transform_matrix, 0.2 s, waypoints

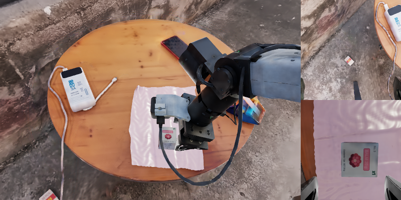R 229 -142 75, 2 32 -95, 99 -13 -3, 72. L 272 348 319, 47 -2 -88, -3 -100 0, 98. Camera 6 -31 529, 58 -9 -81, -10 -99 5
right matrix: 0.130 0.991 0.017 0.229 0.937 -0.129 0.325 -0.142 0.324 -0.027 -0.946 0.075; gripper: 0.072
left matrix: 0.880 -0.033 0.474 0.272 -0.028 -0.999 -0.018 0.348 0.475 0.002 -0.880 0.319; gripper: 0.098

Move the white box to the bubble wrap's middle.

right matrix: 0.145 0.989 0.038 0.237 0.932 -0.149 0.331 -0.134 0.333 -0.012 -0.943 0.054
